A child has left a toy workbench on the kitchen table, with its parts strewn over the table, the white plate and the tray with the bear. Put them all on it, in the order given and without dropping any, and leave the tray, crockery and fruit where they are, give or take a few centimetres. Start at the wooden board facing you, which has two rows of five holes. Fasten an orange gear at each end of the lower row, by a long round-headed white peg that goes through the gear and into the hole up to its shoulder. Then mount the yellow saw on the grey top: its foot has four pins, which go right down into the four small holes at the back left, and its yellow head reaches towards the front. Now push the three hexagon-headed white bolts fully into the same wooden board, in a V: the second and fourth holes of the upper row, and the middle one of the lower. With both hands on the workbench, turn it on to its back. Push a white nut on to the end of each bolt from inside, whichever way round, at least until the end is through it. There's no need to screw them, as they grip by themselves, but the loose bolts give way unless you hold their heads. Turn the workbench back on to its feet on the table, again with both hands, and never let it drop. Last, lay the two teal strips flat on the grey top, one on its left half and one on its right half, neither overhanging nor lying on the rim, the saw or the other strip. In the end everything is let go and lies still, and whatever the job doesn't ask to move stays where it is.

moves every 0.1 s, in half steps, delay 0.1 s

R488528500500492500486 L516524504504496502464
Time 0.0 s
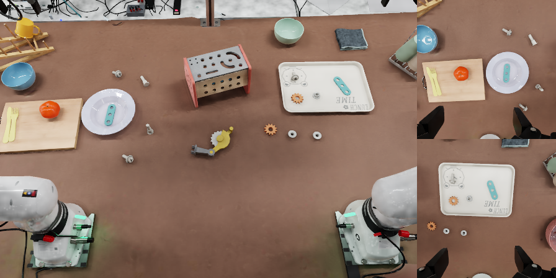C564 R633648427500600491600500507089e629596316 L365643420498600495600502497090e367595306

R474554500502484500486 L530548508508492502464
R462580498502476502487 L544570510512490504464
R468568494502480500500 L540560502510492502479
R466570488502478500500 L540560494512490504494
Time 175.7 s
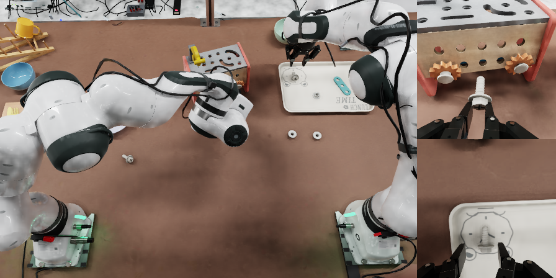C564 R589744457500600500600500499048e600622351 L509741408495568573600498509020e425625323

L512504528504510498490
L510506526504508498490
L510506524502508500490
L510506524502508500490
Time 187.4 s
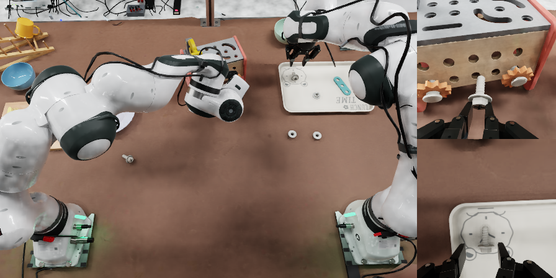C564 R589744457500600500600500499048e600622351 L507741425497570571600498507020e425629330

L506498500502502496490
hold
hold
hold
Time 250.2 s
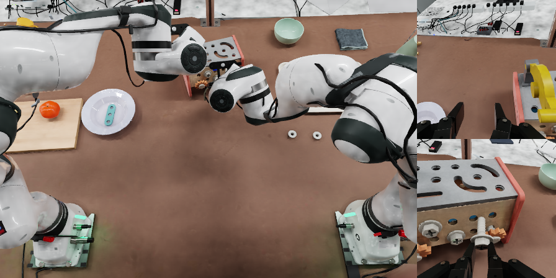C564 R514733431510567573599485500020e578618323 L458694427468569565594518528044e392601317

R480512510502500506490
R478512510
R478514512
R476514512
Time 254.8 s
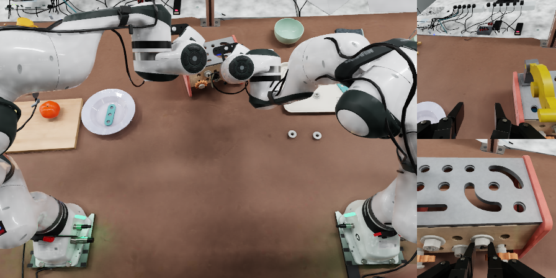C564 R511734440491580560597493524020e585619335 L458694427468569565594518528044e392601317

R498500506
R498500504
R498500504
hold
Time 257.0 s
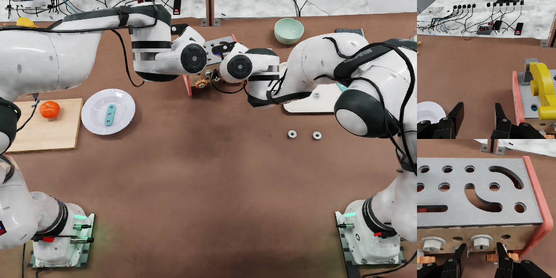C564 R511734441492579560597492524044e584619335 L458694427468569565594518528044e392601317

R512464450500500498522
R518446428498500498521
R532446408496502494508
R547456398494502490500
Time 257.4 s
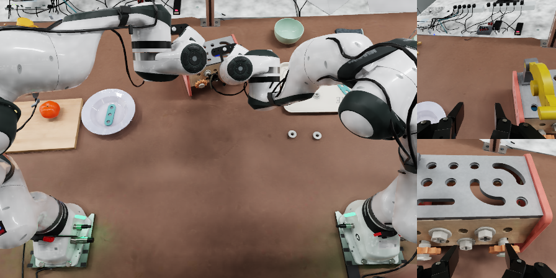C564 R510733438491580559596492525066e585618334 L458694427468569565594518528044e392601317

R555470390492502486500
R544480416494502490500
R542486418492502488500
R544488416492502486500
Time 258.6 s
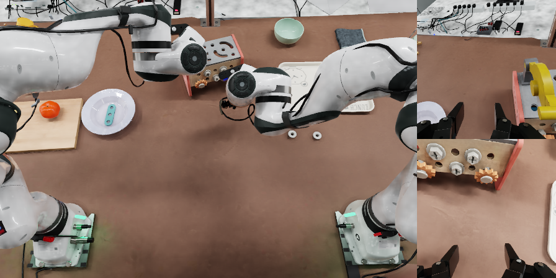C564 R526730402509589544593477527066e599603319 L458694427468569565594518528044e392601317

R550490442456490482500
R546492460458488490500 L508500470488502502521
R538490472462488494500 L516500442478504506521
R528488484468488498500 L520496424472506510521
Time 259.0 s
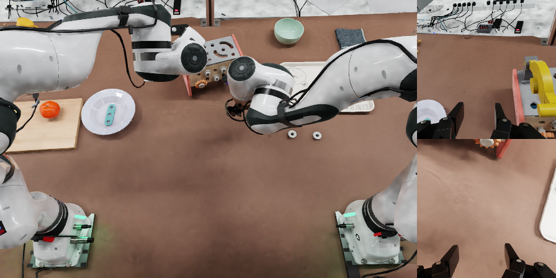C564 R533731393516596523590476537066e601602318 L458695425468571563594519527050e392601316

R522488488468488500500 L524492414470508512509
R518488490468488504500 L528490412468508514500
R516488492468488506500 L528490418468508512500
R514488496468486508500 L532490420466508512500
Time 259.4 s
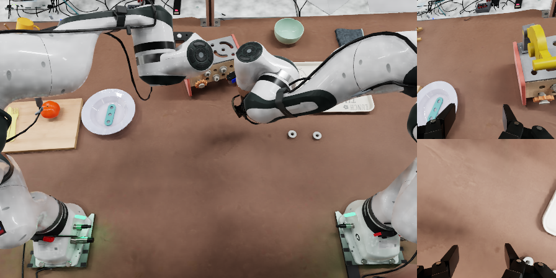C564 R537732390515599507587484546066e603602319 L461695411466579551594527521065e391600314

R514490498468486512500 L534492422464508512500
R510492502472488512500 L532494432468508512500
R510494506470486518500 L532498442464510510500
R510496508468482522500 L532504448458514506500
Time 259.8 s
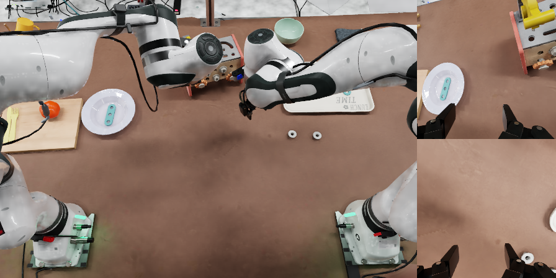C564 R540731389510599494585495553066e604602321 L464695399464584539593534513065e391599312

R510498512466480528500 L530508458452516504500
R510500516466480532500 L530512468450516502500
R508502522470480536500 L530516476450516500500
R506502524472480538500 L530520482450516498500
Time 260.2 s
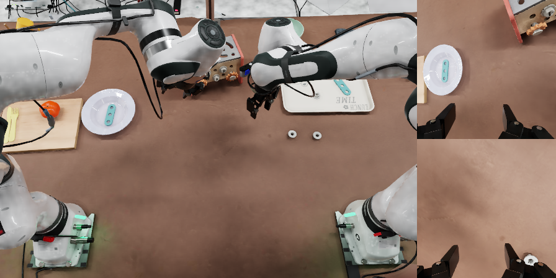C564 R542731389498597478579516560066e606602324 L466694388465591522593537498065e392599312

R502502526476482542500 L530522486450518494500
R500500526480482544500 L530522486452518492500
R500500530484484548500 L530520488452518488500
R500500532486484548500 L528520490452518486500
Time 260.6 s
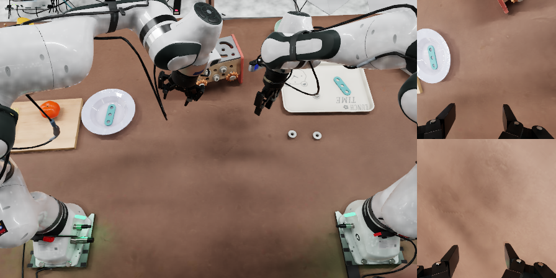C564 R545732392478590464565542564066e607604330 L468697382469595498593529479065e394601316

R500498536490486550500 L528520492454518482500
R498498538494486550500 L526520496456518478500
R498498540498488552500 L526522498458518474500
R496498542500488552500 L524522498458518472500
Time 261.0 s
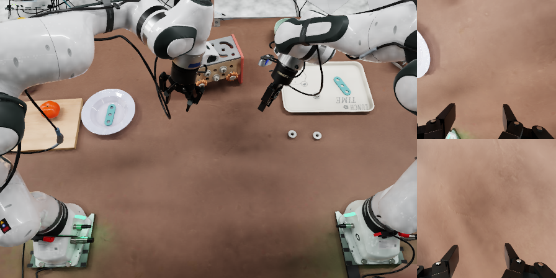C564 R546733396459581458547559566066e609606335 L470699378478595478593513465065e395603320

R496498542504490550500 L522520502462516470500
R496498540504494546500 L520520504468514472500
R494498536504496538500 L518518508474512476500
R492496532504496532500 L516518506480510478500
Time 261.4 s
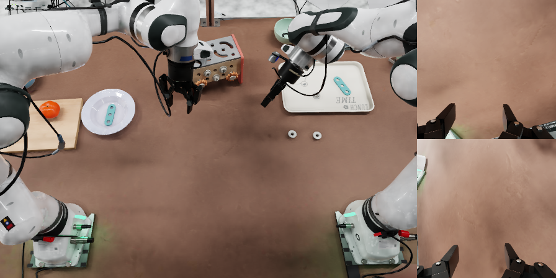C564 R547733401442570457529566569066e612609341 L471701376491592462590492458065e394604323

R490494530506496528500 L514518506482508480500
R490494528506498528500 L512518504484508480500
R492494528506498528500 L510520504484506480500
R496494524504498522500 L506520506488504484500
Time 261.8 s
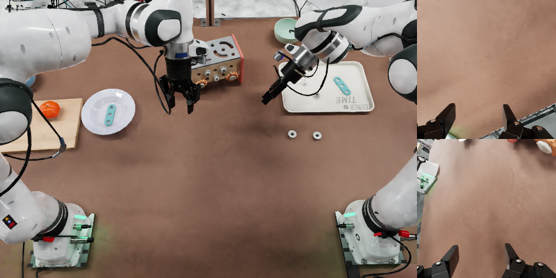C564 R547733404434563459519567572066e613611345 L473702375498589454587478455065e394604325

R496496520502498516500 L506518508492502490500
R494494516500500510500 L506516508496502494500
R492494512498500506500 L508514508
R492492508 L508514508
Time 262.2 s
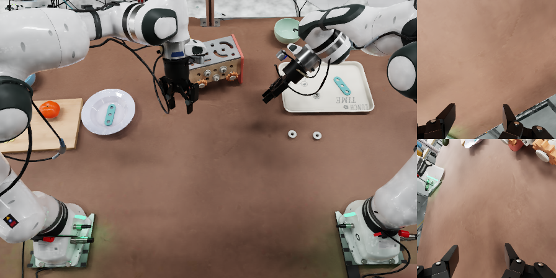C564 R547734406430559460515567573066e614613347 L472702375502587451585473455065e393604326

R494492508 L508514510
R496496508 L506514512
R498498508 L506512510
R500500504 L506506508
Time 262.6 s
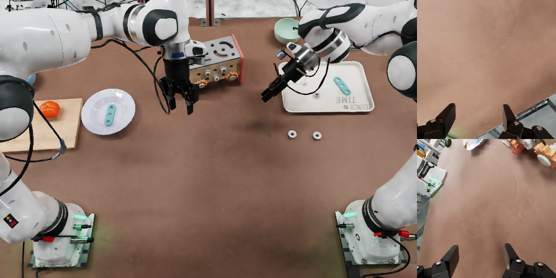C564 R546733407429558459513567573066e614613347 L473703375502587450585472455065e394605327

L506500506
L504496504
L504494504
L502496502
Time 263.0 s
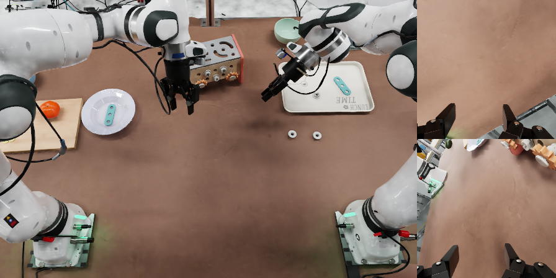C564 R546733407429557459513568572066e615614348 L473704376503586450584471455065e394605327

hold
hold
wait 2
R502500514508500514500 L500504498492502488500
R502500528514502528500 L502508496486506474500
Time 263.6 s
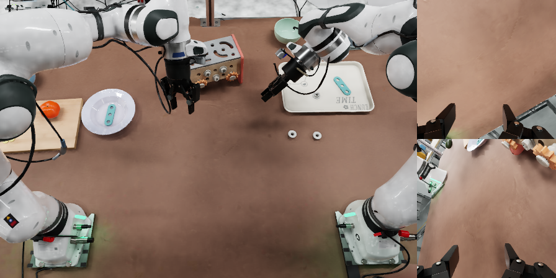C564 R546733407429557459513568573066e615614348 L474704376504587450584470455065e394605328

R504502542520502540500 L500514496482508460500
R508508550524502546500 L494520498480508454500
R506512556526504548500 L492524496484504452500
R502512560528504548500 L492526494488502450500
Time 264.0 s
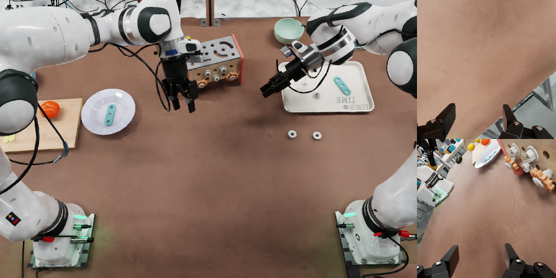C564 R546732412420549465504563578066e617615351 L475704376515581443576454455065e393606330

R496512568530504546500 L494526492494500450500
R492512574532506544500 L494524492496500448500
R486510586532508538500 L492520492500498452500
R482510594530508532500 L490518492502496456500
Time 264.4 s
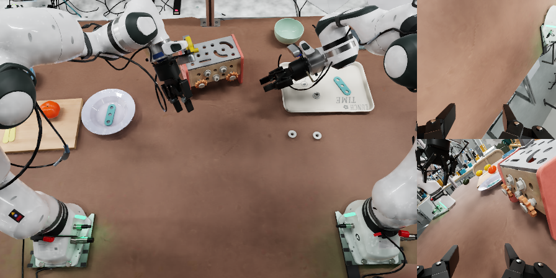C564 R546732423408531475493549587066e621623359 L476708378537568437558430458065e390606332

R482510590528508526500 L490516492504496464500
R480510592528508526500 L490514492506494466500
R480510594528508526500 L492514492508494468500
R482512592526508524500 L490514492510492468500
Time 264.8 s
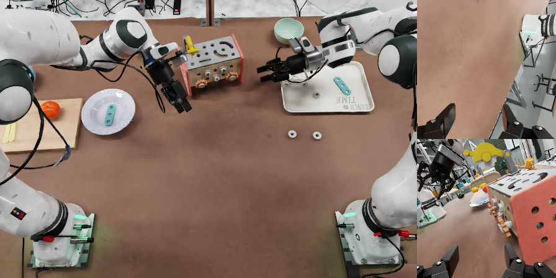C564 R543732436403520484492536593066e623631365 L476710379552559438542420458065e388606334

R482514594526508526500 L488514494512490468500
R479514596528510526500 L486514494512490468500
R480514590526508524500 L484512494512490470500
R466516564520506518500 L484514496516488468500
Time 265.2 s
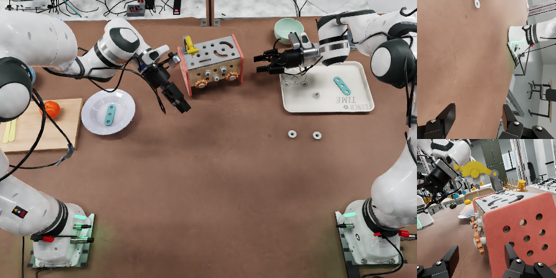C564 R541732450401510492494523597066e625641371 L477712381564551442529415456065e387606335

R452514540516504514500 L484516500520484464500
R458514518510502508500 L484520502524480462500
R470512506506500504500 L480522502526480462500
R484514504 L478522504528478464500
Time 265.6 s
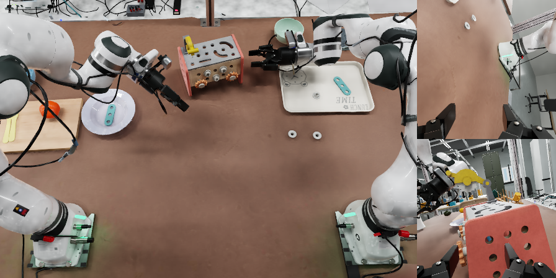C564 R536732456400502494495516598066e625648374 L477714384577541452514415450065e385606335

R492514502 L478522508530476466500
R494516502 L478522510532474470500
R494518500 L478524512534474472500
R494518500 L478526514536472476500
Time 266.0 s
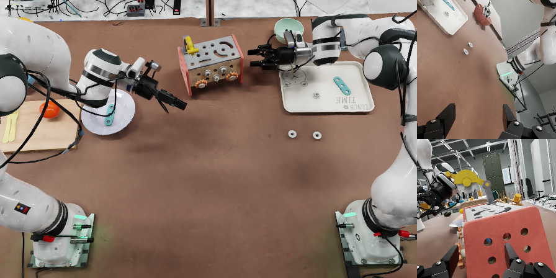C564 R535732456400502494495516599066e625649374 L475716389590530468504421438065e383606336

R494514500 L478528518536472478500
R494510500 L478532520536470480500
R496504502 L476534522536470484500
L476534526538468486500
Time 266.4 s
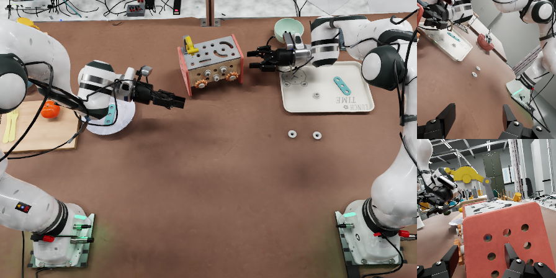C564 R535734456400502494495515599066e624650375 L474718395597521487504434425065e383607338

L476532526538468488500
L474532534538468490500
L472530538538468490500
L468530552534470494500
